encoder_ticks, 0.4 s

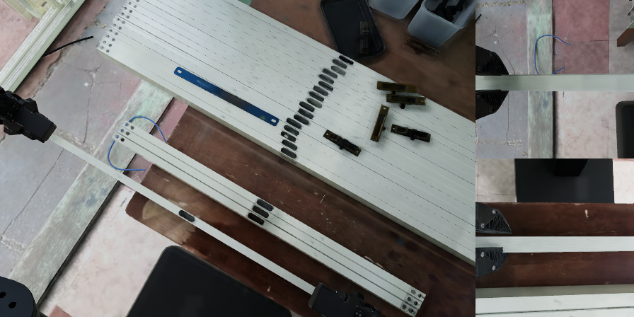R joints -20 -79 48 -153 -10 65 48, 237 -212 41, -1 22 -98, 100 0 -1, 18. L joints -63 104 -91 -94 -4 -8 -56, 239 619 42, -1 4 -100, -100 0 1, 18. Camera 230 29 934, 21 12 -97, 50 -87 0
1826,1154,2594,307,1932,2788,2598,18,1334,3228,1009,980,2004,1954,1406,18

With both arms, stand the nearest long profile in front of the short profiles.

1834,1164,2613,325,1953,2774,2589,0,1339,3215,1000,990,2001,1959,1423,0
